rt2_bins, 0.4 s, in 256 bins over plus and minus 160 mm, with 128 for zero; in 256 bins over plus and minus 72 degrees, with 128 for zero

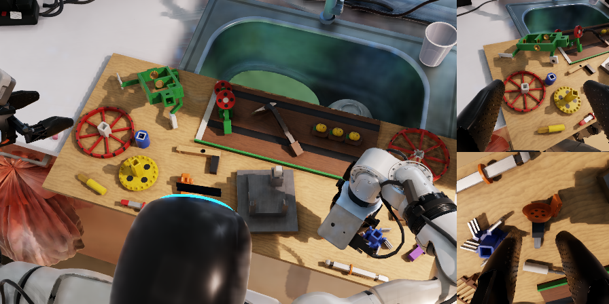R 237 -197 53, -9 5 -99, 46 89 0, 35. L 290 301 198, 70 -53 -48, -52 -84 15, 78. Camera -90 -50 860, 47 8 -88, 16 -99 0

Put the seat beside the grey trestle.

0 127 128 119 128 129 129 142 128 128 128 128 128 128 0
